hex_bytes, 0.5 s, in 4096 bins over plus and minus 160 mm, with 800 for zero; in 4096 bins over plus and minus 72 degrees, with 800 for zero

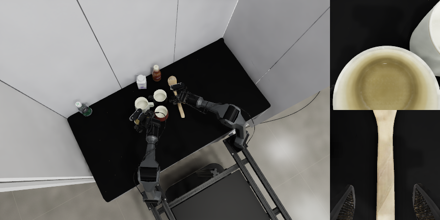R 91 1345 465, -9 95 29, 96 0 27, 51. L -140 1310 317, -37 88 31, 61 -2 79, 87. Camera 1414, 0 96 28, 100 0 0

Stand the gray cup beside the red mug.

75E82B96D7F67F47FD7F67C880B84B8058048024CC
